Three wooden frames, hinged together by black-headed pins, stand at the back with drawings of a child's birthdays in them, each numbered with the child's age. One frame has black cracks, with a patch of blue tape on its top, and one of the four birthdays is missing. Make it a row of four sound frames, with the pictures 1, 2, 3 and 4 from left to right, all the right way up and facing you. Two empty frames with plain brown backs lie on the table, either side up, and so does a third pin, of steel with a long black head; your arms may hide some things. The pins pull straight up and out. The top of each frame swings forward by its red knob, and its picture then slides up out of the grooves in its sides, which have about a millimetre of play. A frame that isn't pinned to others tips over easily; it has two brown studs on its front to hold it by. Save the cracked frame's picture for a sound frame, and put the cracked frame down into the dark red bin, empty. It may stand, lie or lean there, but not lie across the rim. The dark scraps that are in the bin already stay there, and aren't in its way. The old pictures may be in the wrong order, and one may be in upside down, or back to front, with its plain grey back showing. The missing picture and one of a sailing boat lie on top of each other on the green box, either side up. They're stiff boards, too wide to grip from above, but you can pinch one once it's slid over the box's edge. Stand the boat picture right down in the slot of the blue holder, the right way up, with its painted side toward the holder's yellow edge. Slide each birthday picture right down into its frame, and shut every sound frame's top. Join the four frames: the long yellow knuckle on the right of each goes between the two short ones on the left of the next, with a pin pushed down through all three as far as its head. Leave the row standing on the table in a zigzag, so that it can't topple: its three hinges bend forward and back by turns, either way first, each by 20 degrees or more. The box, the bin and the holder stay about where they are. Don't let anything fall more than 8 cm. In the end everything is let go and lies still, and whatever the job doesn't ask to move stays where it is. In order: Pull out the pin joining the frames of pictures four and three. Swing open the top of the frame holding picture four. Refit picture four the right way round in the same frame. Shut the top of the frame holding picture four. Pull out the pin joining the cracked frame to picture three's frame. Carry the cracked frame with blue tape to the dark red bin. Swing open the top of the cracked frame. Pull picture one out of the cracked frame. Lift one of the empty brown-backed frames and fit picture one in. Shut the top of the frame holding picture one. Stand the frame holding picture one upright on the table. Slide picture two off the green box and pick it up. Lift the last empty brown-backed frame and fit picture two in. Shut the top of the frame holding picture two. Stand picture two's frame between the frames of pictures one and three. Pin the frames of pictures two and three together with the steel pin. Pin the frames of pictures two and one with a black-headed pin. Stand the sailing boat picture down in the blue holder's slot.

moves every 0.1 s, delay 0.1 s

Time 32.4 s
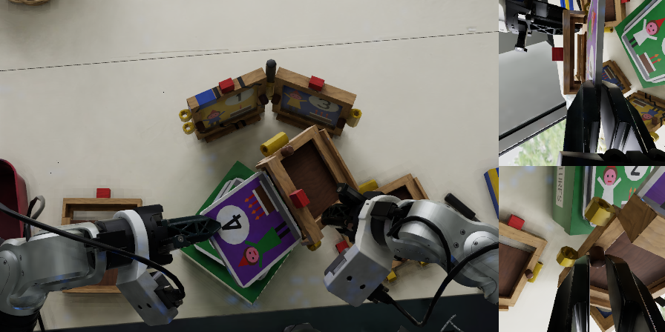C573 R529698289453585522424448538011e586655251 L498677286578556527442582497004e437680246

L502502503
L503502503
L503502503
L503502503
L503502502
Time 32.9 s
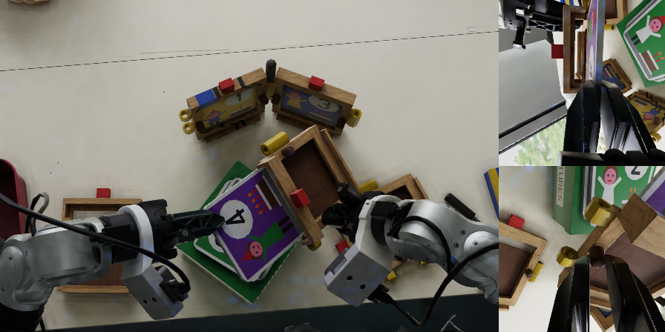C573 R529698289453585523424448538011e586655251 L499677287578556527443582496004e437680247

L503501502
L503500502
L503500502
L502500501
L502501502
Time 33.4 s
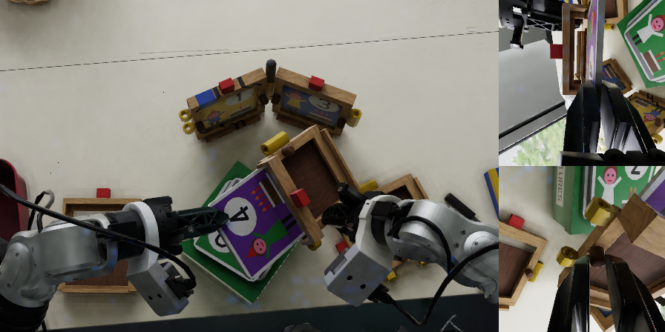C573 R529698289453585523424448538011e586655251 L500678288578557527442581496004e438680248

L503503503
L504504504
L504505505
L503504504
L504504504
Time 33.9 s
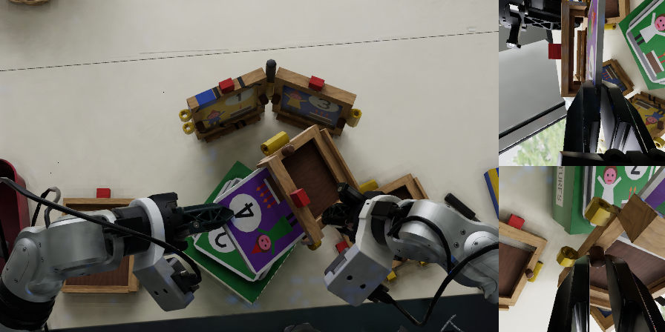C573 R529698289453585523424448538011e586655251 L502679290578556527443582496004e440682250

L504504504
L505505505
L505505505
L506505505
L505505505
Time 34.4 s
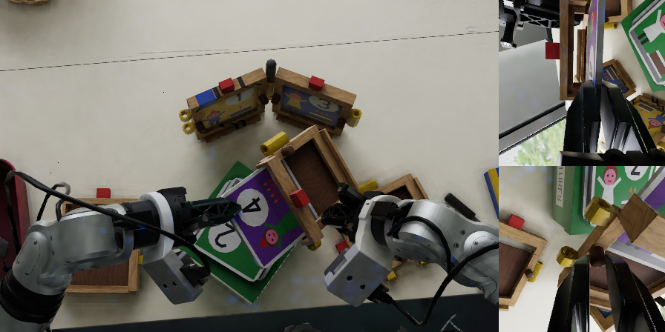C573 R529698289453585523424448538011e586655251 L504681292578556527443582496004e441683251

L505505505
L505504505
L505505505
L505505505
L505505505
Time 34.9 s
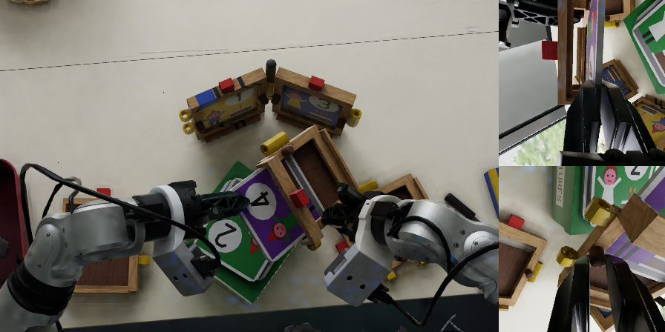C573 R529698289453585523424448538011e586655251 L506683294578556527443582496004e443684253

L505505505
L505505505
L505505505
L505505505
L505505505
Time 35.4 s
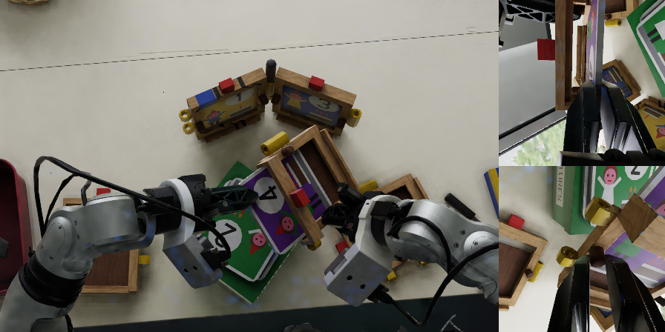C573 R529698289453585523424448538011e586655251 L509685296579556527443582496004e446685255

L505505505
L505505505
L505505505
L505505505
L505505505
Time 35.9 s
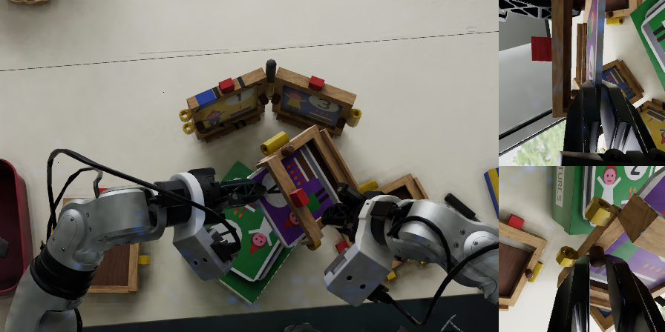C573 R529698289453585523424448538011e586655251 L511686299579556527443582496004e448686257

L505505505
L505505505
L505505504
L505504504
L505504505
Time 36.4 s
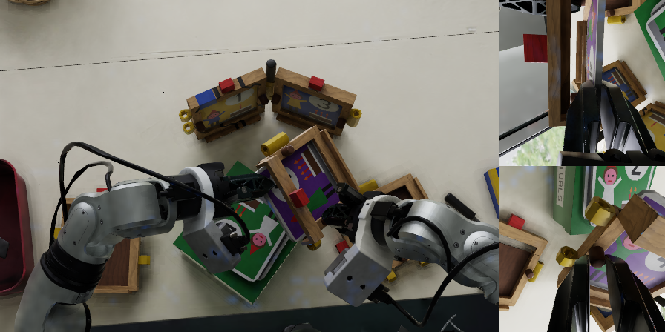C573 R529698289453585522424448538011e586655251 L514688301579556527443582496004e450686259

L504504505
L503503503
R498499500 L501503501
R497499499 L500503500
R497499499 L500502500
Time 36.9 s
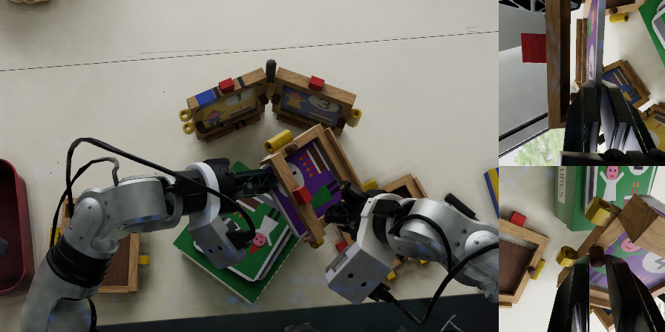C573 R530698290454586523424448539011e586655251 L515688302579555527444582496004e451686259

R497499499 L500502500
R498499499 L500502500
R498499499 L500502500
R498499499 L500502500
R498499499 L500502500500500502514
R498500499 L500502500500500502508
L501502499500500501505
R506502503500503498490
R506502502500503498490
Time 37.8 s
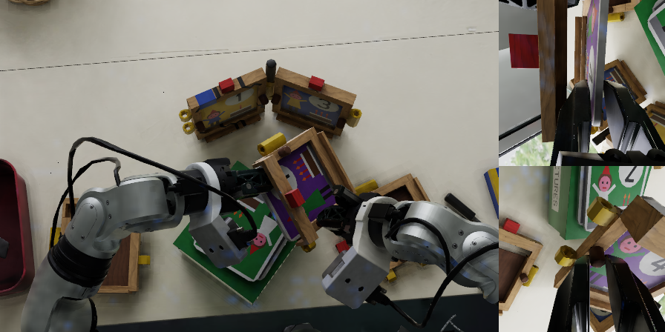C573 R528698289451584522424446536011e586655251 L515690302578557527442581495012e451686259

R504501502
R503501501 L493494495
L487489491500500499500
L482485487
L482484486500501498500
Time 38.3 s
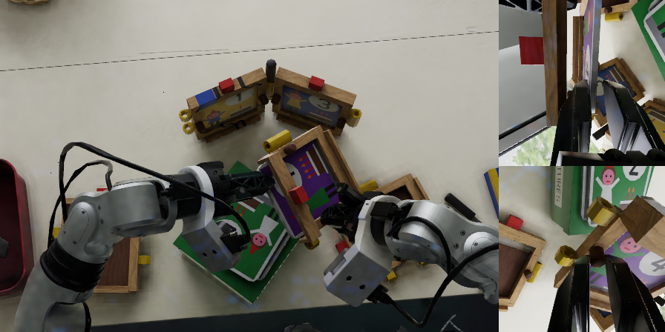C573 R529698289452585523424447538011e586655251 L512688300578557528442581496012e449686258

L489489490
L495494495
R511510499504491495490 L504497493490498500500
R522519497508483491490 L508497489480495501500
R524520496511477488490 L512497484474493502494
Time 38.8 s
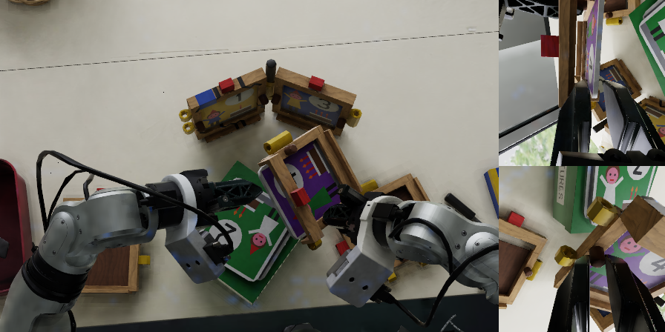C573 R531699290453585523421448533011e587655250 L510684297578557526443582492012e446684257

R518515494512475487490 L512497483472492503494
R504505494512475487490 L512498483471492503492
R497499493512476487490 L512498483471492503500e502482512
R483487494513475488490 L512499484471492503500e502480511
R474479494513475487490 L511499484471491504500
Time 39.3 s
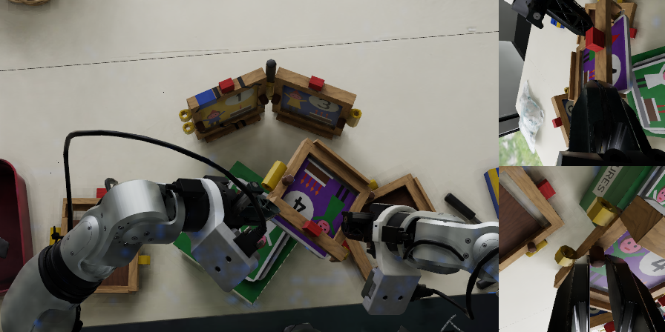C573 R536703289461589525408462493011e587654249 L515681290575566510444570455000e448680261

R480484495508484492490 L508501489479494502500
R491494496502493496490 L503502495489496501500
R501500498 L500502500496499500500
hold
hold
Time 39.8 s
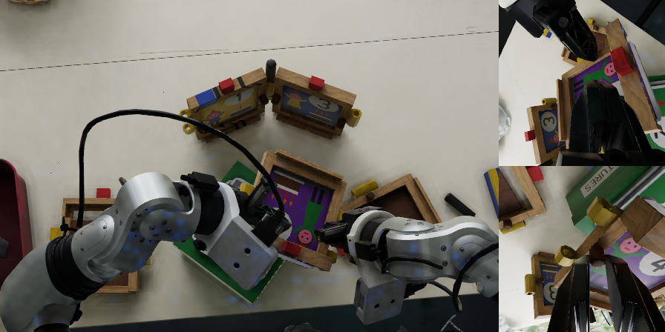C573 R530699287465590526408472472011e585654254 L518682287573568500447558438000e449676264

hold
hold
hold
hold
hold
